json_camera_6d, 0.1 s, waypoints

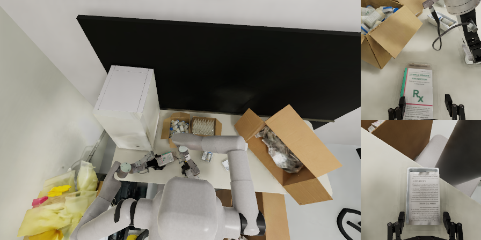R 64 339 1080, 24 79 56, -87 43 -23, 68. L -129 278 1089, 75 -4 66, 45 76 -47, 70. Camera 1164, 2 -44 -90
{"right": {"position": [0.064, 0.339, 1.080], "rotation": [0.419, 0.437, -0.796, -0.875, 0.429, -0.225], "gripper": 0.068}, "left": {"position": [-0.129, 0.278, 1.089], "rotation": [0.485, -0.646, -0.590, 0.450, 0.762, -0.466], "gripper": 0.070}}

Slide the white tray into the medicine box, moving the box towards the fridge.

{"right": {"position": [0.063, 0.338, 1.080], "rotation": [0.420, 0.441, -0.793, -0.876, 0.426, -0.226], "gripper": 0.070}, "left": {"position": [-0.171, 0.273, 1.092], "rotation": [0.506, -0.619, -0.600, 0.399, 0.785, -0.473], "gripper": 0.070}}
